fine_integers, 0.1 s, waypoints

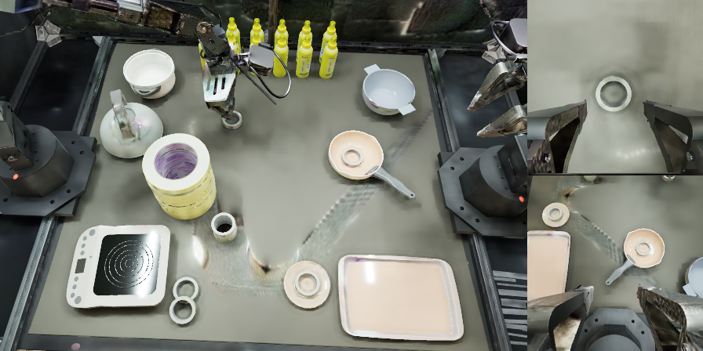R -3 -323 267, -2 51 -86, 100 4 0, 43. L 168 88 66, -1 -22 -98, -100 0 1, 54. Camera -368 2 730, 48 0 -88, 4 -100 2
-299,-32339,26741,-18810,-19543,-5119,4265,16815,8776,6577,21031,-20957,2174,5407

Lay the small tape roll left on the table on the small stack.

-246,-32357,26717,-18892,-19407,-5169,4366,16887,8873,6194,21107,-20918,2077,5537
